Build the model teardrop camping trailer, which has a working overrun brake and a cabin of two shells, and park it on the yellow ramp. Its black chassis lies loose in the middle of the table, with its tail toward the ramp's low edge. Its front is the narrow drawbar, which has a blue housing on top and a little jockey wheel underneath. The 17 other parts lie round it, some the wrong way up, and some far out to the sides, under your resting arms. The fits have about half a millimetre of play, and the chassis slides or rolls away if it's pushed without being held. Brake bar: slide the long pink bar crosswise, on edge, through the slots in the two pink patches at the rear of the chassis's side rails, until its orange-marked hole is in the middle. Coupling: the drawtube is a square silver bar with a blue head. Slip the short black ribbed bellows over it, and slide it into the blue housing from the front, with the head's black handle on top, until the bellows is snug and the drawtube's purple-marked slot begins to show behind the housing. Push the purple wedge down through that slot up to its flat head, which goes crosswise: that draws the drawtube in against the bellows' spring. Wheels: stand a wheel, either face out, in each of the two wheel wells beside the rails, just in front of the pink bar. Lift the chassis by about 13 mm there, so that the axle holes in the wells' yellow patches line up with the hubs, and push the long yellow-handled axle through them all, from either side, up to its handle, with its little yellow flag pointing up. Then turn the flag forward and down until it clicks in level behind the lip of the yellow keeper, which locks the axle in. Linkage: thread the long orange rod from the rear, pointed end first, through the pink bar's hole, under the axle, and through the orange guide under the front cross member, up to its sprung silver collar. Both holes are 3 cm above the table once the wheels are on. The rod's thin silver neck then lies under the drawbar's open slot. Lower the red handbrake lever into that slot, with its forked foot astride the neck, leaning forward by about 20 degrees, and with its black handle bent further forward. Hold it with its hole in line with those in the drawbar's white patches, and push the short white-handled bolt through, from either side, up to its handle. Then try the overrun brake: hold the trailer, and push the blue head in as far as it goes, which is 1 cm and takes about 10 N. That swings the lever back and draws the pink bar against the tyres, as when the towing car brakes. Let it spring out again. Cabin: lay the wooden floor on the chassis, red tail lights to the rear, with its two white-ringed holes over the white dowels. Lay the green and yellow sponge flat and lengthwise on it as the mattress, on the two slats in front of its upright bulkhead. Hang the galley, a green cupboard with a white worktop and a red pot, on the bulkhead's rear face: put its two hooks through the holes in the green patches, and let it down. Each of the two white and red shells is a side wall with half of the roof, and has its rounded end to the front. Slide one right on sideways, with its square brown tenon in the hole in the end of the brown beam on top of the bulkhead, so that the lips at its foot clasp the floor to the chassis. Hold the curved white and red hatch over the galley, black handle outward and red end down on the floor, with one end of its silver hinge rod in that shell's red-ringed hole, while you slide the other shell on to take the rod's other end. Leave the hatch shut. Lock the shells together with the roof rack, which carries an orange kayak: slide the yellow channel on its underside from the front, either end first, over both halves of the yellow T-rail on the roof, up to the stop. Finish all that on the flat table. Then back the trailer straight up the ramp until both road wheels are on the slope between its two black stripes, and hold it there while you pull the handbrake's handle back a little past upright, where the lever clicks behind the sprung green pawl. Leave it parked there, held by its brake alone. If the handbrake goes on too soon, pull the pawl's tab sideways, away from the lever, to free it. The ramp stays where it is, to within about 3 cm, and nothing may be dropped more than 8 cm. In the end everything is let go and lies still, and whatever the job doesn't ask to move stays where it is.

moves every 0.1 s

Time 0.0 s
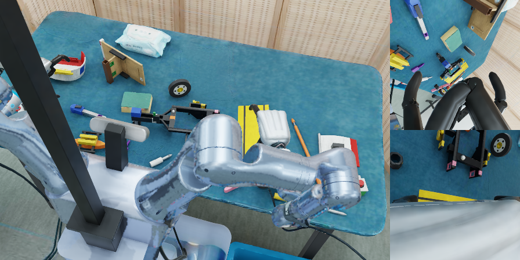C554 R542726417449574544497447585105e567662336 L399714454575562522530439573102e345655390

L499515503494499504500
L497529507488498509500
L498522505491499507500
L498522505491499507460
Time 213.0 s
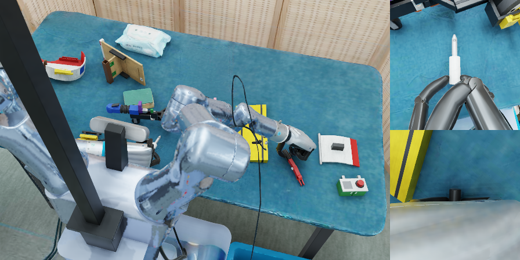C554 R573762418476597508593520532014e493667390 L466753413523586545589500455014e378675412

R499495499
R499489499
R501476501
R501467503
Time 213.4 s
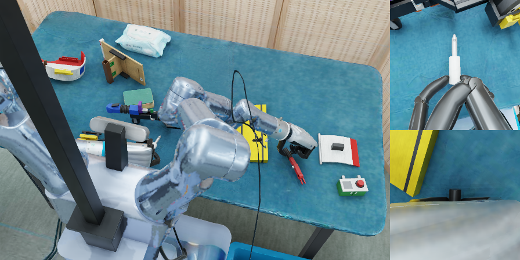C554 R573758416476597506592521532014e492663392 L466753413523586545589500455014e378675412

R501477503
R500492503
hold
hold
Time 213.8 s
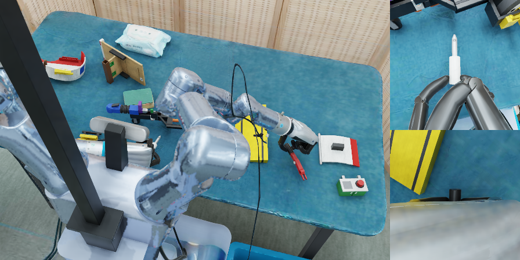C554 R573753417476597507593520532014e491658394 L466753413523586545589500455014e378675412

hold
hold
R492488508502497502491
R484478515505495504491
R481474520506494506491
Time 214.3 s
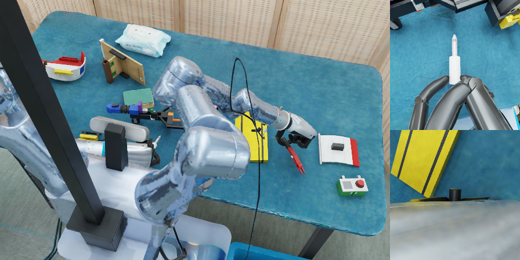C554 R569747420472596509590523537014e491650396 L466753413523586545589500455014e378675412

R477479520506494507491
R474483522507493507491
R472486522506492507491
R483492513504496504491
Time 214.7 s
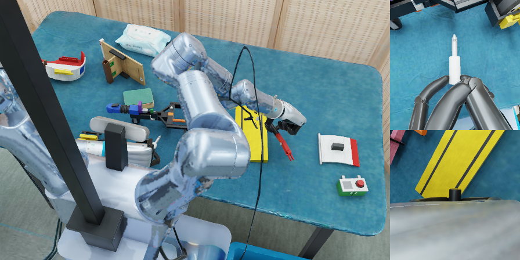C554 R560741428463592513584527547014e492637398 L466753413523586545589500455014e378675412

R482493513504496504491e498488500
R476492515505494506491
R470489521506491507491
R482493513504495504491
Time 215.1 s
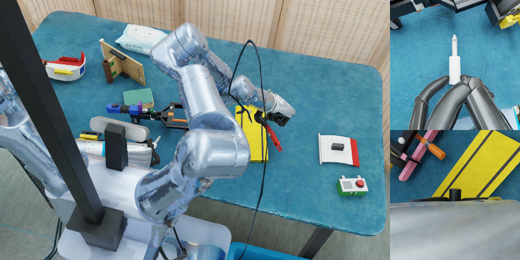C554 R551738434455588516578530556013e493631398 L466753413523586545589500455014e378675412

R481494512504495504491
R475493514505493506491
R468490519506492507491
R481494511504495504491e495496498
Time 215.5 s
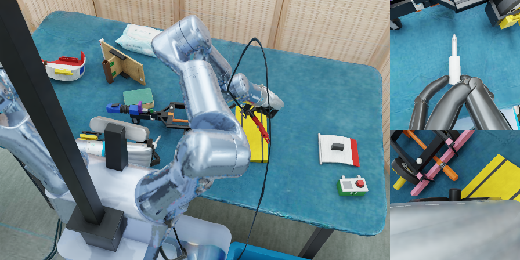C554 R541735440447583518570532564013e494626398 L466753413523586545589500455014e378675412

R480494510504495504491e493498498
R475493510504493504491
R467491516506492507491
R480495510503495505491
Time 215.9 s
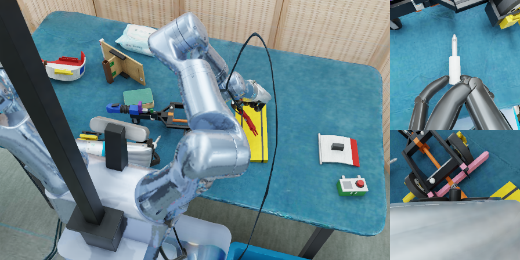C554 R531732445440578518562532572013e493624397 L466753413523586545589500455014e378675412

R480494508504495504491
R474492510505494506491e496498498
R465491513506492507491
R480495507503494503491
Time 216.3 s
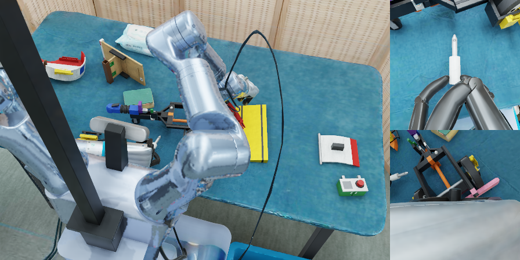C554 R521729449433572517553532578013e492623397 L466753413523586545589500455014e378675412

R479495506504495504491
R472492508505494506491
R466491510506493507491
R466490509506492507491
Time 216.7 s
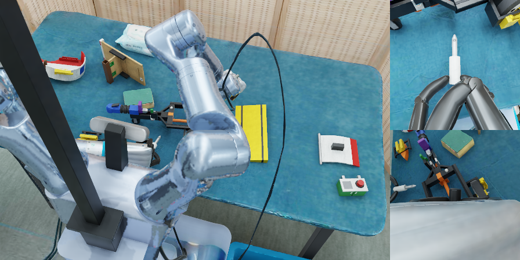C554 R510726452426565516544530585013e492622396 L466753413523586545589500455014e378675412

R465490507506492508491
R471492506505494507491
R472493505505494506491e492506499
R468492505506493507491e490508499
